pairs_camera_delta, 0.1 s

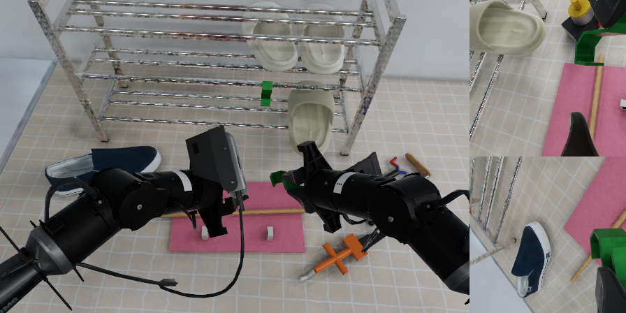R 100 44 609, -43 -4 90, 34 92 20, 21. L 3 46 593, 60 0 80, 23 96 -17, 40. Camera 764, 0 -58 -81

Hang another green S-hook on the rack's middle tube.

R: position x=-3 y=-16 z=-20 rotation rx=-5.0 ry=-6.6 rz=+13.6 grip=-21 | L: position x=+15 y=-20 z=-9 rotation rx=+13.6 ry=-0.3 rz=+9.4 grip=+1
